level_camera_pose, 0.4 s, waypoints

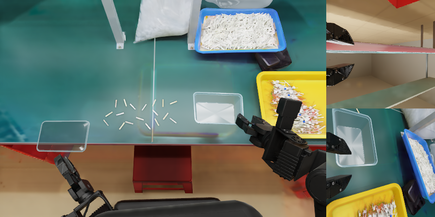R 267 756 239, -12 76 64, 97 21 -8, 46. L -376 838 119, -63 -1 77, 0 -100 -1, 44. Camera 847, -2 94 35, 100 2 0
R567689310488576564597521492046 L406709280437499577500400499044

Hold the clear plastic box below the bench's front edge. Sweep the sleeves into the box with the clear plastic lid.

R566694315489576564597521492038 L405710286437500577500400499032
